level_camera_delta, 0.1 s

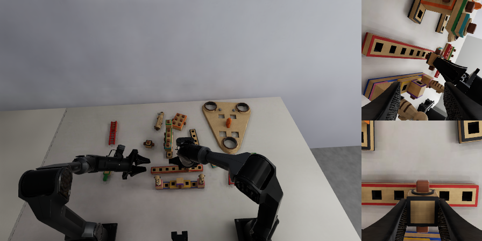R 8 816 381, -3 97 23, 100 2 4, 31. L -179 772 357, 82 53 22, 43 -83 36, 46. Camera 887, -2 79 62, 100 3 0

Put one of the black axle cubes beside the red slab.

R498511499499500500469 L502502496497499498499
